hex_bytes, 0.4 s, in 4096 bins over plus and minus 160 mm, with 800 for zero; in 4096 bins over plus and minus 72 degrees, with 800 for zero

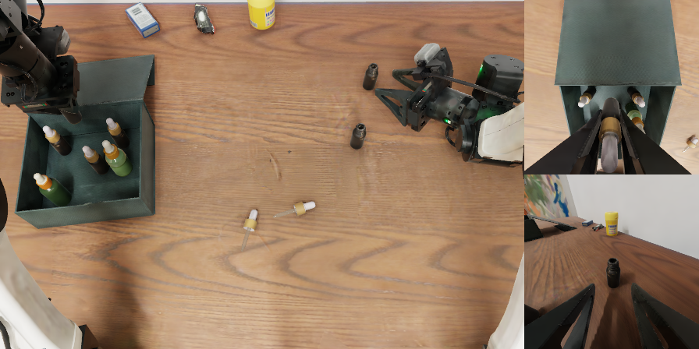R 197 670 503, -72 25 64, 67 2 74, 49. L -343 586 416, -2 99 15, 99 0 11, 22. Camera 711, -5 90 44, 100 5 0

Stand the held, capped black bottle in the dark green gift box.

8028078007FA80080072178D7DFA4780E806802E54
